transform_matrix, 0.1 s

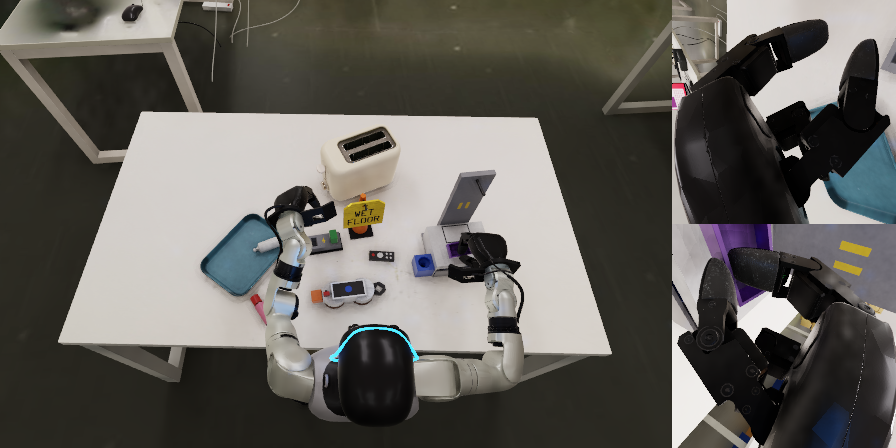R 330 -280 106, 23 16 -96, 95 18 26, 2, tips 7 82 126, 6 91 123, -40 45 61. L 423 109 156, 14 -51 -85, -99 -9 -10, 23, tips -2 -72 130, -2 -99 132, -41 -42 56. Camera -120 48 1046, 50 1 -87, 1 -100 0
right matrix: -0.216 0.948 0.233 0.330 0.970 0.181 0.164 -0.280 0.113 0.261 -0.959 0.106; gripper: 0.002; thumb: 0.007 0.082 0.126; index: 0.006 0.091 0.123; middle: -0.040 0.045 0.061
left matrix: 0.023 -0.991 0.135 0.423 -0.858 -0.089 -0.505 0.109 0.513 -0.105 -0.852 0.156; gripper: 0.023; thumb: -0.002 -0.072 0.130; index: -0.002 -0.099 0.132; middle: -0.041 -0.042 0.056

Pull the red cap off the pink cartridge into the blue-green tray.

right matrix: -0.167 0.937 0.305 0.363 0.983 0.137 0.119 -0.289 0.069 0.320 -0.945 0.111; gripper: 0.000
left matrix: -0.033 -0.981 0.189 0.419 -0.902 -0.053 -0.428 0.137 0.431 -0.185 -0.884 0.150; gripper: 0.030; thumb: -0.002 -0.071 0.130
